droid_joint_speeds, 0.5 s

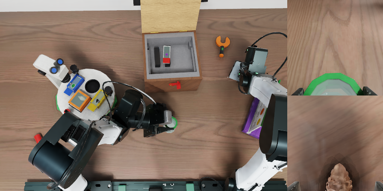R joints -8 109 58 -4 8 12, 437 -345 47, 55 -24 -80, -41 -91 -1, 55. L joints -35 103 31 31 48 32, 228 -51 76, 2 -90 -43, -100 -2 0, 44. Camera 19 23 914, 35 2 -94, 0 -100 -2

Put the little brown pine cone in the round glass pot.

[0.00, 0.06, -0.02, 0.08, 0.01, 0.01, 0.41, 0.00, 0.00, 0.00, 0.00, 0.00, 0.00, 0.58]
